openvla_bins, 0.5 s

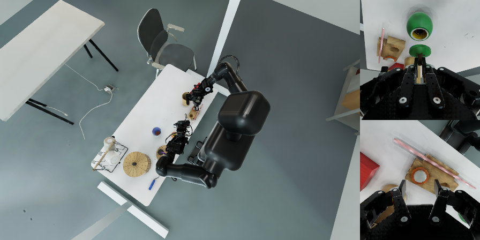R 139 -117 1308, 0 30 95, 2 95 -30, 57. L 14 18 1230, 2 -39 92, -100 -3 1, 10. Camera 1297, 0 -30 -95

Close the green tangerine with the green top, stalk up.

128 128 128 128 128 128 167 129 134 142 128 128 128 21
